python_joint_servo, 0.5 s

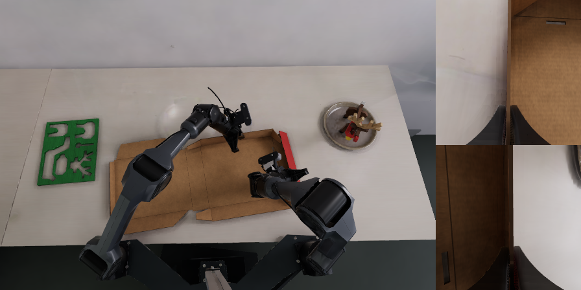R joints 34 109 -38 -54 58 74, 253 -280 33, 30 -65 -70, 10 -70 70, 2. L joints -37 146 -119 -34 53 62, 407 -104 37, 3 -53 -85, -99 -14 5, 3. Camera 7 -11 956, 37 -1 -93, -2 -100 0
right.servo_j([0.598, 1.905, -0.670, -0.949, 1.006, 1.286])
right.gripper.move(0.002)
left.servo_j([-0.638, 2.542, -2.079, -0.600, 0.933, 1.087])
left.gripper.move(0.003)

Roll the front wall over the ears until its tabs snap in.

right.servo_j([0.421, 1.711, -0.620, -0.857, 0.812, 1.048])
right.gripper.move(0.000)
left.servo_j([-0.630, 2.533, -2.073, -0.596, 0.942, 1.119])
left.gripper.move(0.000)
